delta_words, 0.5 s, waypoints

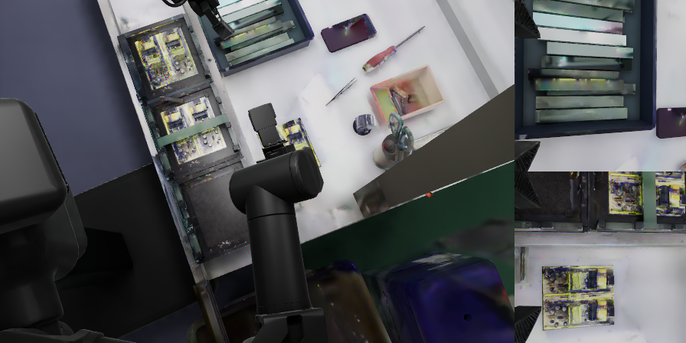R 35 929 207, -10 97 23, 94 1 35, 104. L -80 924 586, 35 93 14, 38 -1 -93, 108. Camera 1076, 0 98 20, 100 0 0

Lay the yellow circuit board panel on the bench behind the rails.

R left 6 up 11 near 6 tipaway 1 open 4 L right 0 close 1
